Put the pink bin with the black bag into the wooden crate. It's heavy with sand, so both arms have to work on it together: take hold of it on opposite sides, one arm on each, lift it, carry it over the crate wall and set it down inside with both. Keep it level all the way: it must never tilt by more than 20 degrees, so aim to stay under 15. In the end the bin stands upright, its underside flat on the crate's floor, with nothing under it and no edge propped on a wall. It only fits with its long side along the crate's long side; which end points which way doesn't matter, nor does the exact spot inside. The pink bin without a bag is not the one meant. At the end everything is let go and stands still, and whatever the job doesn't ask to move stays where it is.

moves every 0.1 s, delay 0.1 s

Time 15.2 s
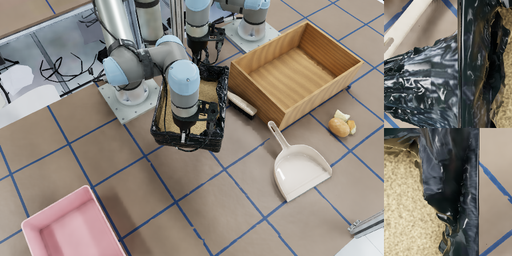C558 R493712371500600501487501401007 L503712449500600500487500401006

R514491512500503500494 L521491512
R514492512 L521492512
R514494512500503500494 L522494512500503500493
R515495513 L523496513
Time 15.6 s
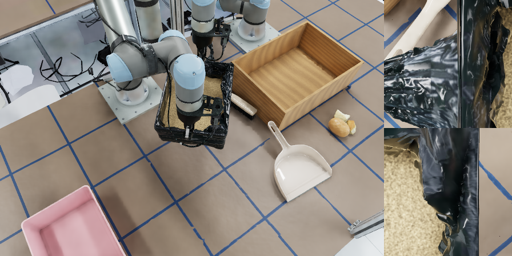C558 R496710374500600501485501401007 L508710451500600500485500401006

R515497513499503500494 L523498513500503500494
R515498513499503500494 L523499513500503500494
R515498513499503500494 L523499513500503500494
R514499513500503500494 L523500512500504500494
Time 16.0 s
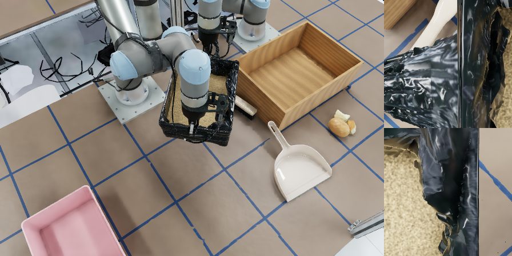C558 R500709377500600501482500402007 L513709454500600500483500402006

R514499513500503500494 L524500512500504500494
R513499512500503500494 L522500512500503500494
R513499512500503500494 L522500512500503500494
R513500512500503500494 L522500512500503500494
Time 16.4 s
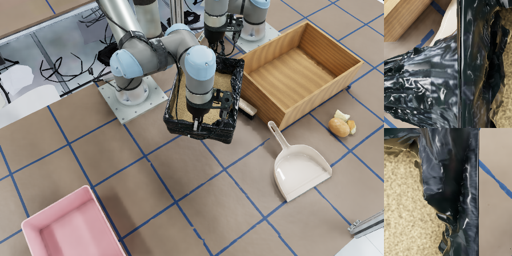C558 R503709380500600501480500402007 L519709456500600500480500402006

R513500513500504500494 L523500512500504500494
R513500513500504500494 L523500512500504500494
R514500513500504500494 L524500512500504500494
R514500513500504500494 L524501512500504500494
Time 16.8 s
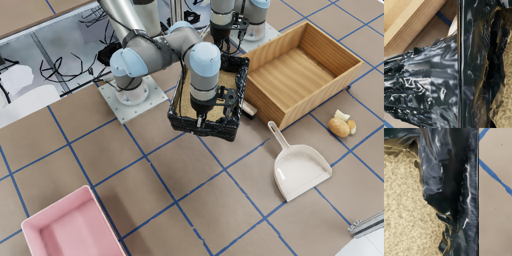C558 R506708383500600501477501403007 L524709459500600500477500403006

R514500513499504500494 L524501512500504500494
R513501513500503500494 L523501511500504500494
R513501513500503500494 L523501511500504500494
R513501513500503500494 L523501511500504500494
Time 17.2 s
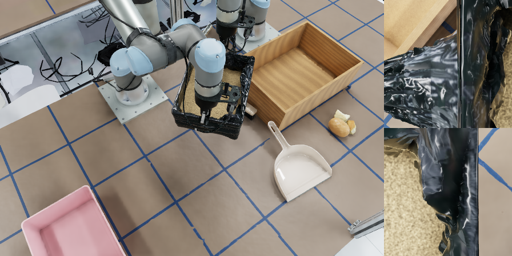C558 R509708385500600500474500403007 L529709461500600500474500403006

R513501513500504500494 L523501511500504500494
R513501513500504500494 L523501511500504500494
R513501513500504500494 L523501511500504500494
R513501514500504500494 L524501511500504501494
